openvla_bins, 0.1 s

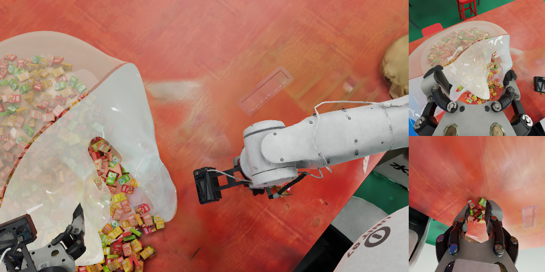R 93 82 1163, -8 22 97, -22 -96 19, 33. L -267 141 901, -33 -63 70, 92 -39 8, 120. Camera 1203, 0 -20 -98

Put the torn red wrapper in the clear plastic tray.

128 127 129 129 129 127 70 128 128 128 128 128 128 255
